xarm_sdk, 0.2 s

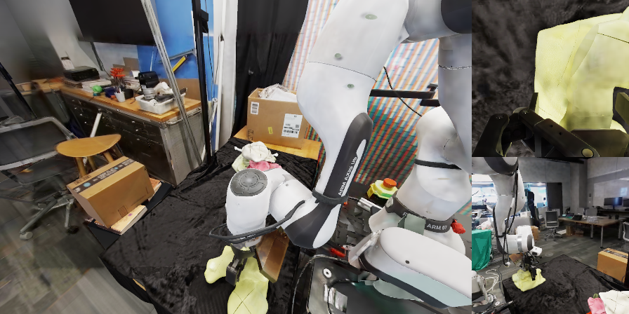R 379 311 55, -1 -1 -100, -1 100 -1, 88. Camera 283 538 616, 41 -71 -57, -86 -51 2
arm.set_servo_cartesian([379.2, 311.4, 54.6, -179.4, -0.3, -179.3])
arm.set_gripper_position(850)

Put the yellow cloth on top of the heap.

arm.set_servo_cartesian([379.5, 311.8, 54.7, -179.4, -0.3, -179.3])
arm.set_gripper_position(846)
